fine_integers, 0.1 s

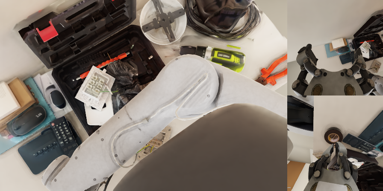R 239 165 62, 1 0 -100, 93 36 1, 6. L 458 350 343, 79 -21 -58, -25 -97 1, 121. Camera 193 18 1012, 16 -10 -98, -54 -84 0
23893,16509,6200,17731,25857,117,584,45820,35008,34282,26625,-3288,13710,12060

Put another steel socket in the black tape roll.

23277,16972,3687,17669,25948,30,0,45820,35008,34282,26625,-3288,13710,12060
